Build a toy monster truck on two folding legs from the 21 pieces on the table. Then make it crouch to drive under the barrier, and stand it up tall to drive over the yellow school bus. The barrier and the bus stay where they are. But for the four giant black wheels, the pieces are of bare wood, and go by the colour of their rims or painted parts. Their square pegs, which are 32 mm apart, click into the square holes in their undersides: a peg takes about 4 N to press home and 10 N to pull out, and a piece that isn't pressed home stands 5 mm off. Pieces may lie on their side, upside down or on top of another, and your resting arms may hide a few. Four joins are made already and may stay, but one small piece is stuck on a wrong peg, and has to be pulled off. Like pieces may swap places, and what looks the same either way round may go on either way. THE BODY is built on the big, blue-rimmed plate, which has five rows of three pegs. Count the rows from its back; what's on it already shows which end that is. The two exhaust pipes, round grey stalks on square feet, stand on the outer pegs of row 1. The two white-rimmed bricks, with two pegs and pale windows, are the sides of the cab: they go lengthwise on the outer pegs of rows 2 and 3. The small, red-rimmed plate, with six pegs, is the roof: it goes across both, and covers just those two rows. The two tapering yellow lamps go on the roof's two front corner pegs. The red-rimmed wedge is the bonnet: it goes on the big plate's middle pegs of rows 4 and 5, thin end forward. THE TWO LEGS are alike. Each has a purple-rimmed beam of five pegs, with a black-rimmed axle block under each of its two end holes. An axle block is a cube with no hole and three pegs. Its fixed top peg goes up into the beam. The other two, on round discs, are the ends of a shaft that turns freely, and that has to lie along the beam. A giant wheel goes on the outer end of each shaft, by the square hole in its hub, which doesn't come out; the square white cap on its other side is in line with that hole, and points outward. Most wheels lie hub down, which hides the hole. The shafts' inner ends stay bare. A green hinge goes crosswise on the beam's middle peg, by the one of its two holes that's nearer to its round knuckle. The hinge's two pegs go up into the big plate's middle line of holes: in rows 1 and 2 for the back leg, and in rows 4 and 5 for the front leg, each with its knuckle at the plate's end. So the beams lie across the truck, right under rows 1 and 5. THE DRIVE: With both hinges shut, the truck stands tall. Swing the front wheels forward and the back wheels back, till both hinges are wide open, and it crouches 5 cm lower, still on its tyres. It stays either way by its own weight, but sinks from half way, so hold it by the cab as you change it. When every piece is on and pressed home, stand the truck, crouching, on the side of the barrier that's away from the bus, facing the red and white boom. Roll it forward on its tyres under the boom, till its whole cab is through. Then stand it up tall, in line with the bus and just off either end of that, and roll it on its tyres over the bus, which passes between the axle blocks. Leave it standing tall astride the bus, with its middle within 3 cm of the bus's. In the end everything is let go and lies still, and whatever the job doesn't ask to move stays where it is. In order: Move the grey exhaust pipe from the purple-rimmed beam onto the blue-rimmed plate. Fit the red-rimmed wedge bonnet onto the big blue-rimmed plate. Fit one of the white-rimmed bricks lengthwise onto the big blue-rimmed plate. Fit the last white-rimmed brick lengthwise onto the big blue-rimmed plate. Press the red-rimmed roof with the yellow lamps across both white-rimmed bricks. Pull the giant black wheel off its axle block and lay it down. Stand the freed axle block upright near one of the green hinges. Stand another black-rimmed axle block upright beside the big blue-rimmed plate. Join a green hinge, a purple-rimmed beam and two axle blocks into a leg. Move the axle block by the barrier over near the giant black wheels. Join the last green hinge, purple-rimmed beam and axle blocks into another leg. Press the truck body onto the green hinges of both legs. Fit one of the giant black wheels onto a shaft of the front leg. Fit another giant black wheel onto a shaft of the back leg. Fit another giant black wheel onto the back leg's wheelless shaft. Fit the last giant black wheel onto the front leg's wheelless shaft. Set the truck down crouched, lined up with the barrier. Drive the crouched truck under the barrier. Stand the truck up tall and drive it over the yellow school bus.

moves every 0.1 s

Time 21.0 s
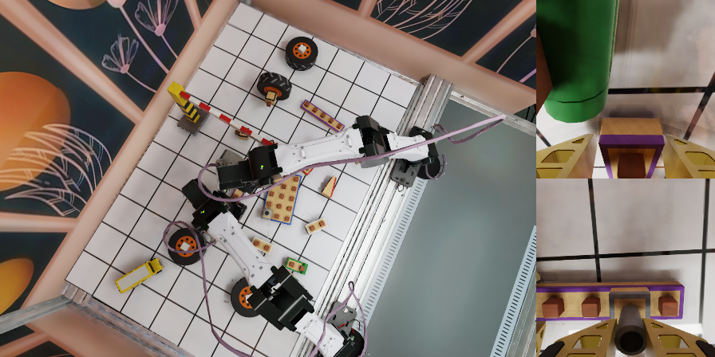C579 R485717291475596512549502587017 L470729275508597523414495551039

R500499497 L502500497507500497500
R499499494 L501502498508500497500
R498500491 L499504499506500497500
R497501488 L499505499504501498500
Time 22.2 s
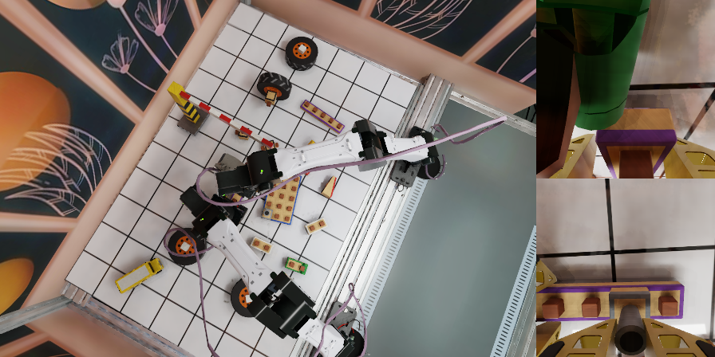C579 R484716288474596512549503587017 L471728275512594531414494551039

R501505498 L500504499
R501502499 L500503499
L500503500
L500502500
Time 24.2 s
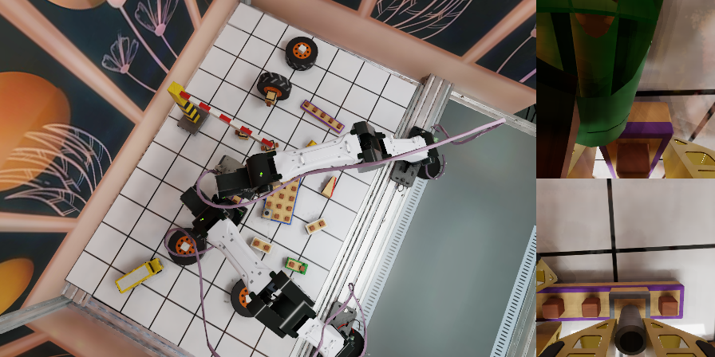C579 R484717287475596512549502587017 L471729274512594531414495551039

hold
hold
L499499500500500501480
L499498500500500501480
L500498500499500500487
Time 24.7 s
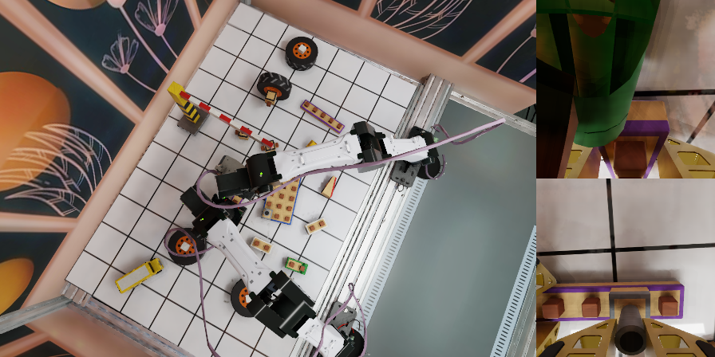C579 R484717287475596512549502587017 L471729274512594531414495551031

L500498500499500500488
L500498500500500500488
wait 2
L502509495497500500490
R500499500 L505520490493500498490
L510537478487500496490
L515553466480500494490
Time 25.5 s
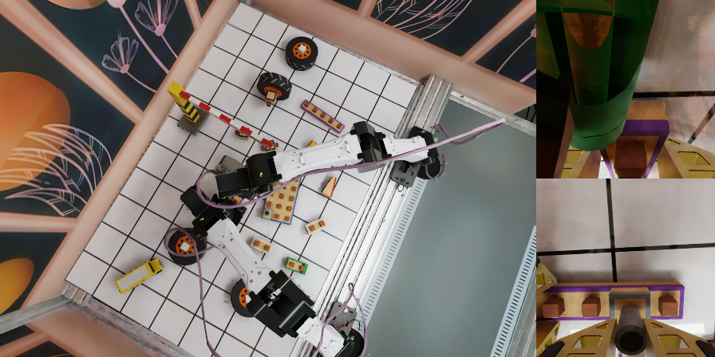C579 R484717287475596512549502587017 L471729275512594531414495551031

R496493500500500502490 L521569451472500492490
R494488500500500504490 L528585436465501490490
R489476500500500508490 L532593427461501489490
R484465500499501512490 L535600418456502488490
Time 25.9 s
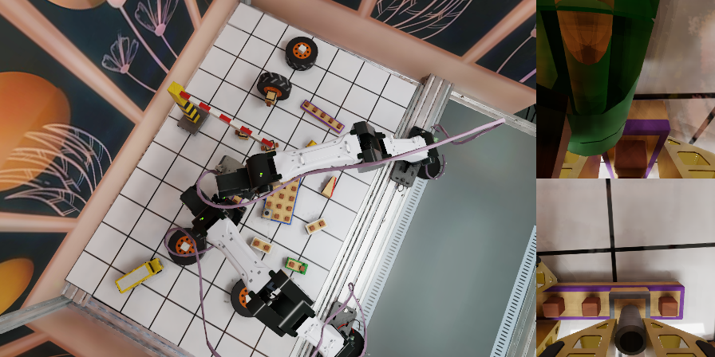C579 R484718287475596512549501587017 L471729275513594530414495551031

R480455501499501516490 L534594420458502489490
R478445501499501518490 L533594420458502489490
R476438501499501520490 L533594420458502489490
R474430500499501523490 L534594421458502489490
R474429500499501523490 L534594421458502489490
R474428501499501523490 L534593421458502489490
R475430501499501521490 L533594420458502489490
R477431501499501521490 L533594420458502489490
R479436501499501518490 L533593420458502489490
R482450500499501515490 L534594421458502489490
R497482499499500502490 L530585430463502490490
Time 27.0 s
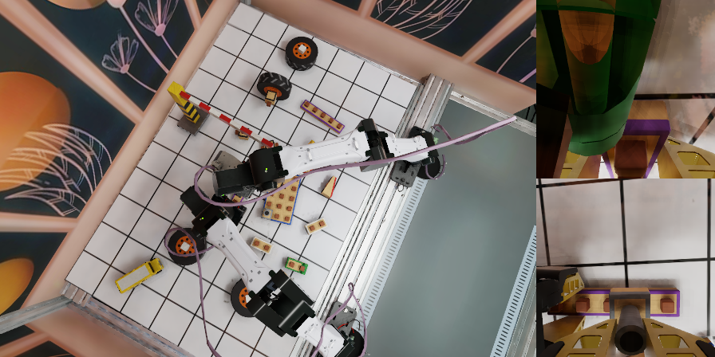C579 R481707287466593512549506587017 L471729275513594530414495550031

R515511499500499489490 L525576439468501492490
R515513499500499489490 L519561452474501494490
R512517498500499490490 L514547466481500495490
R509515498499499493490 L515552464480500495490
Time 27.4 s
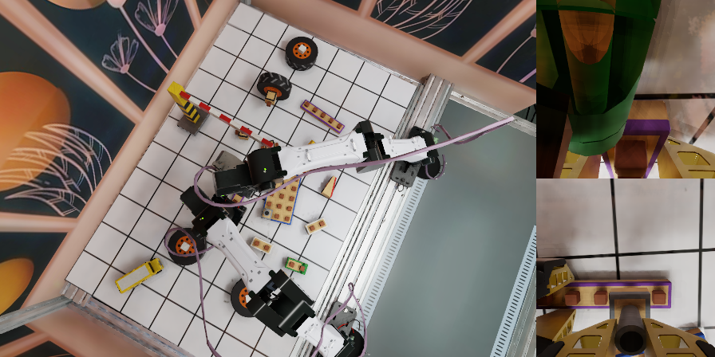C579 R484709288473595514549502587017 L471729275513594530414495550031

R503507497499499496490 L516554463479500494490
R500503497 L516554463479500494490
R500503496 L516554462479500494490
R502505497 L516554462479500494490
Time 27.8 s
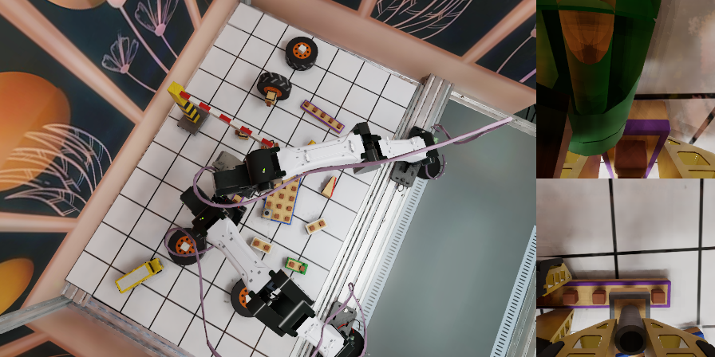C579 R484709288474595514549501587017 L471729275513594530414495550031

R502505497 L516554463479500494490
R501504498 L516554463479500494490
R500503498 L516554463479500494490
L516554463479500494490
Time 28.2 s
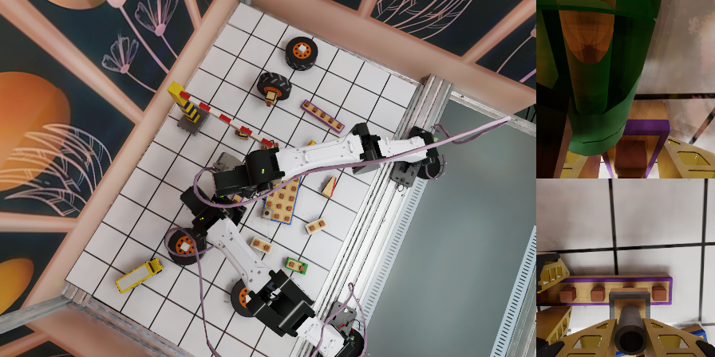C579 R484710287475596513549501587017 L471729275513594530414495550031

L516554463479500494490
L516554462479500494490
L516554462479500494490
L516554463479500494490
L513543470483500495490
L510533478487500497490
L508524484491500498490
L505515490494500499490
L502509494497500499490
L500502498499500500490
L501503498
L501503499
L501503499
L501503498
L501503499
L501503499
L501503498
L501503498
L501503498
L501503498
L500503498
L500503498
L500503498
L501503498
L501503498
L500503498
L500502498
L500502498
L501502498
L501502498
R496487499499500505490 L500502499499500500515
R492474498499501509490 L500501500500500500515
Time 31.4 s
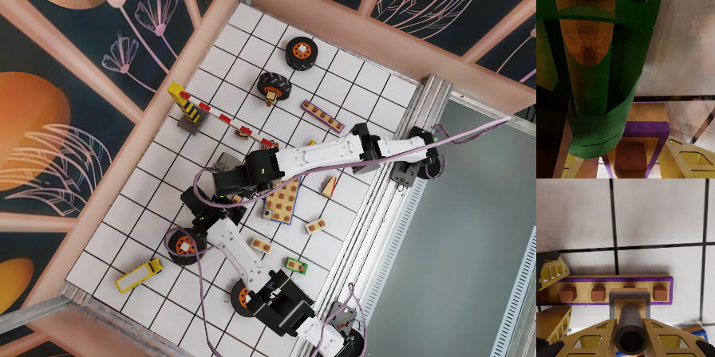C579 R484710287475596513549501587017 L471730274512595530414495550033

R500460486498498512490 L501500500500500500512
R509444473497495515490 L503500500
R527445457497491513490 L504486491499502498500
R537449445496488511490 L504472482497504497500
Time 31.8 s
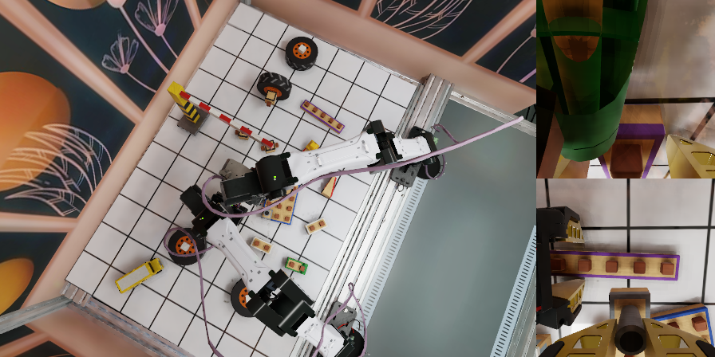C579 R489705282472595511545503589017 L470730274511595529414495550044

R544469444497487507490 L497453471498510503500
R547489448498487503490 L487434464502515509500
R543504460499490501490 L476418458509521519500
R538509467499492501490 L469404455514526527500
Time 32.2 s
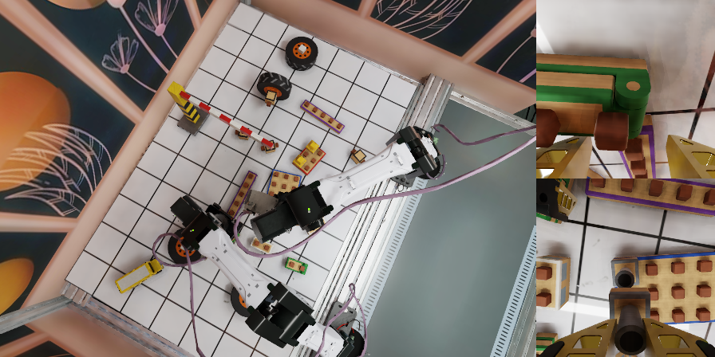C579 R508704263473596506527501596017 L467721262508597523421492561045

R526511478498495504490 L477406447513530531500
R518512485497497505490 L486417442509532532500
R511511495497500505490 L496432437503534532500
R507509501498501503490 L498439437501535534500
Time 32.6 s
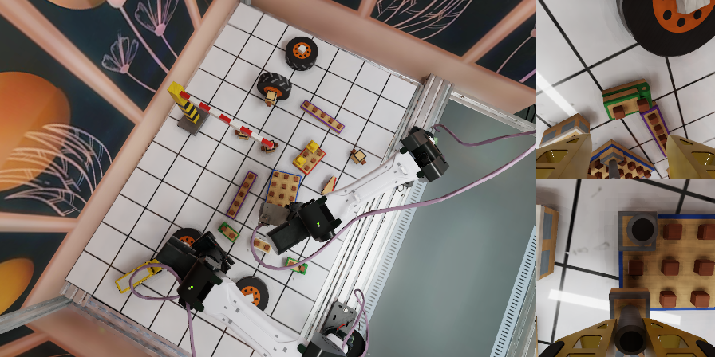C579 R516714259477597507521498598017 L465700241490596526444474578045

R503499502497502504490 L503444434497536536500
R500491500497502505490 L505446433495537539500
R501491501497502504490 L512453433490537539500
R501490501498502504490 L515459434487537539500
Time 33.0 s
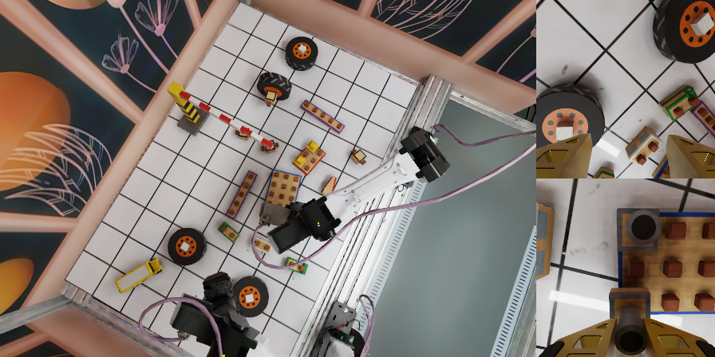C579 R516715259476597507521499598017 L473691216472593522478471593045

R502490501498502503490 L518468440484534536500
R502491501498502503490 L519475445482531534500
R502491501498502503490 L516481457483527530500
R500491500498502503490 L514484466484523527500
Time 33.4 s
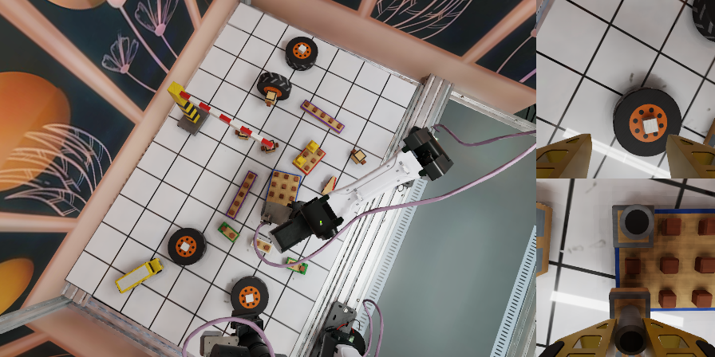C579 R517714260475597506522499598017 L484690198458589515505486599045

R498492499499501502490 L509487478490517521500
R498496499 L508489486495512518500
L500486496499509515500
L495484502502507513500
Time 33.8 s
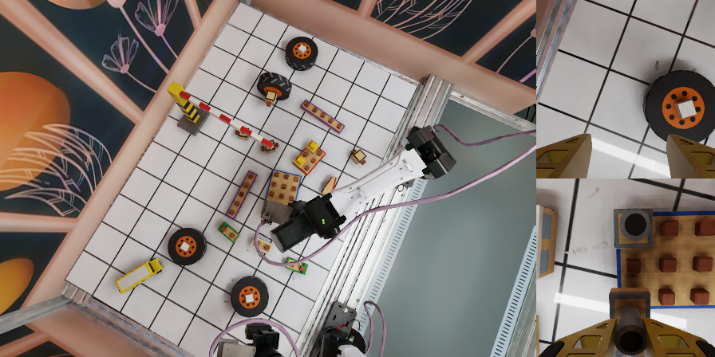C579 R516713260474596505523501597017 L491693189452587509516498599045

L490480506503505513500
L490481507504504512500
L490481507505503512500
L490481508505503512500
